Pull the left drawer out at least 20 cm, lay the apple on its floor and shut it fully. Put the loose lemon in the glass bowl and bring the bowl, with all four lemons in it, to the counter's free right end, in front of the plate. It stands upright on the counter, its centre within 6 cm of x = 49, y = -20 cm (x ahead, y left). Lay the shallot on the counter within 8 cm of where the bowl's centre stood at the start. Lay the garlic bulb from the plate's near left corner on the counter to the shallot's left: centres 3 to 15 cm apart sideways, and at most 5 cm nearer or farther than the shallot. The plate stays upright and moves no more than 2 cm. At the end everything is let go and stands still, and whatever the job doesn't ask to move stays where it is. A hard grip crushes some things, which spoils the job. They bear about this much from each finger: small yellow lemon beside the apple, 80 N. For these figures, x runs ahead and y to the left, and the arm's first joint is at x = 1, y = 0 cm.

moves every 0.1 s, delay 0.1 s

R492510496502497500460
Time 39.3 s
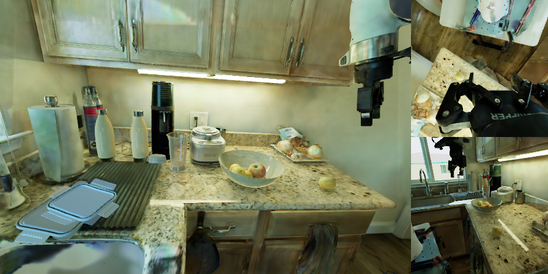C518 R620518360526596490420516442084e672432271

R484521493505495499460
R470539487509490498460
R460552482512487497467
R454562479515485497477
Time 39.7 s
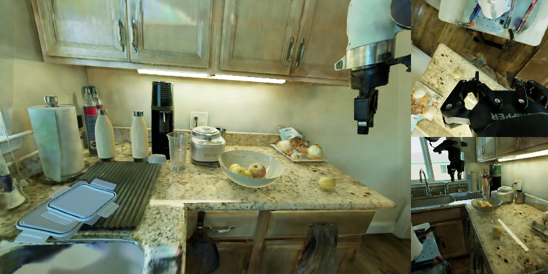C518 R614524357527596496425518437056e671432271

R453566479517484496487
R452567483517484497500
R450567486517483497500
R448568489516483497500
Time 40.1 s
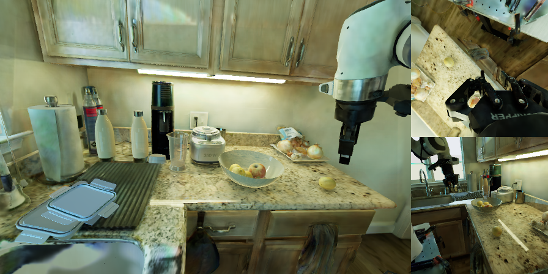C518 R600543351529594516437532429038e667431274

R445570491515483497500
R442572494514483498500
R439574496513483499500
R434575499511484499500
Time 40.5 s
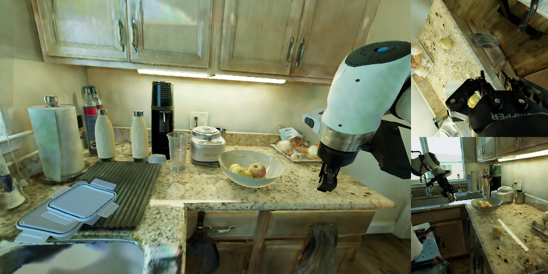C518 R586561348529586542455551426038e653431288

R430577501510485500500
R430579505510486499500
R431580507511487498500
R433580511513486497500
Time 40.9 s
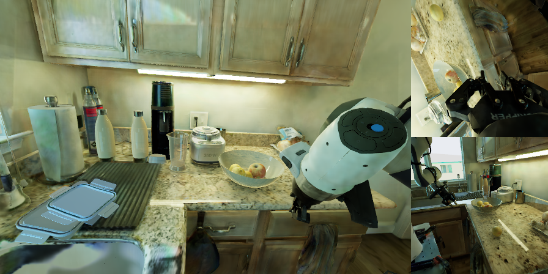C518 R569581349520579558471561427038e634439315

R434579514515486497500
R435577519516485497500
R435574522516485497500
R436572527517485497500
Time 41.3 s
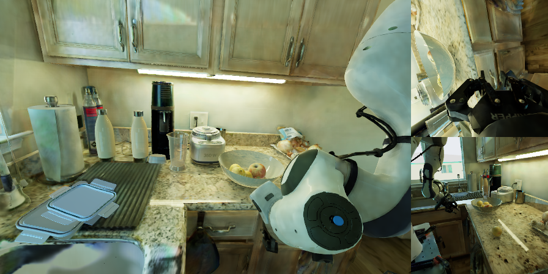C518 R552602352511570571486572432038e613461328

R437570530517485497500
R442563530516486498500
R447557529515487498500
R457542524512490498500
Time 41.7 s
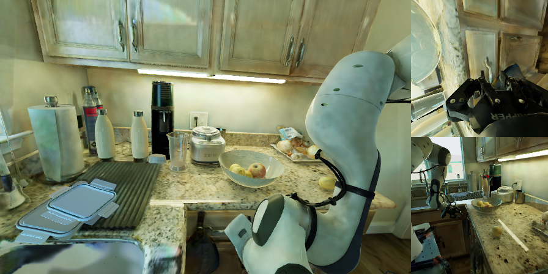C518 R536622359500558581497581442038e598483328

R466530520510492498500
R476515513507495498500
R484505509505497498500
R489499506503498499500
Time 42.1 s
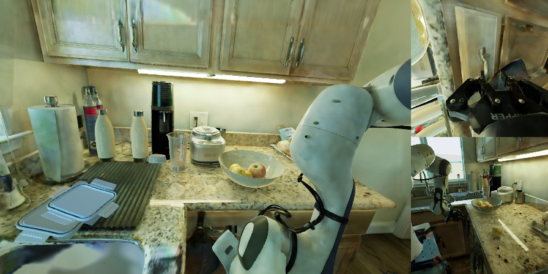C518 R528632364495552585502585448038e593496326

R492497505503498499500
R494496504502498499500
R495497504502498499500
R496498503
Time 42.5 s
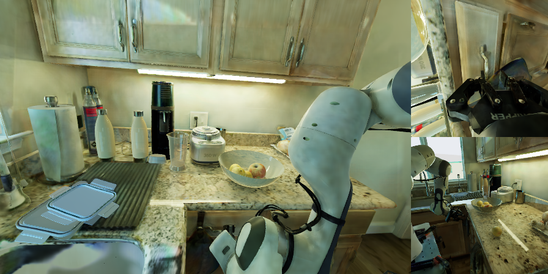C518 R527632365494551586503586449038e593498326

R498499502
hold
hold
hold
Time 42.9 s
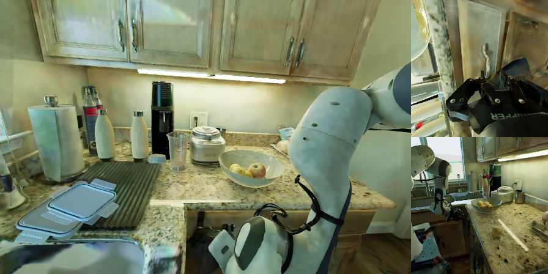C518 R526632365493550586504586450038e593498326

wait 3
R500504509
R500508516
R500509516
R501512517
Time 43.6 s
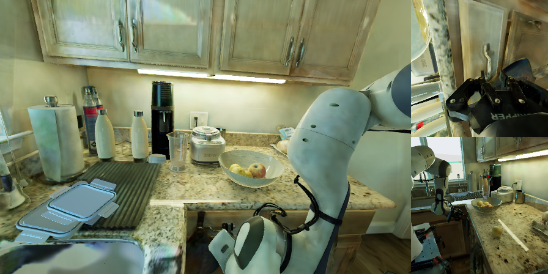C518 R526632368493549587504587451038e593499326

R500513515
R499513514
R499512513497500500500
R499511511496500500500
